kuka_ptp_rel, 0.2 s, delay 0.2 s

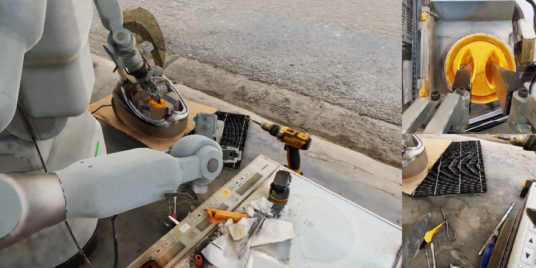R joints -66 35 6 107 25 -14 -40, 382 -106 277, 31 77 -56, 92 -38 -1, 100. L joints 5 -6 93 -125 -113 -21 -45, 243 372 173, 37 16 -92, 48 -88 4, 22. Camera 219 -792 828, 14 80 -58, 99 -17 1

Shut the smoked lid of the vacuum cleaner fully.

R: GRIP(101.1)
L: PTP_REL {A1 -2.04, A2 7.29, A3 -2.25, A4 -3.90, A5 2.47, A6 7.42, A7 0.27}
L: GRIP(22.1)
